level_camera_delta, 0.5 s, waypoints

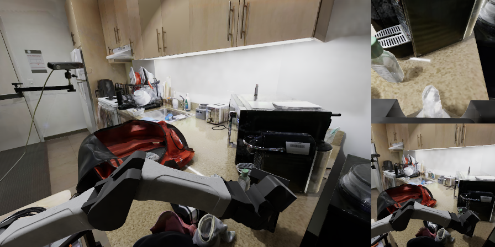R 231 452 372, 53 52 67, 77 3 -64, 33. Camera 471, -1 33 94, 100 3 0

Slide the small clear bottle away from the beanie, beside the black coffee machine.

R507499495499505498494
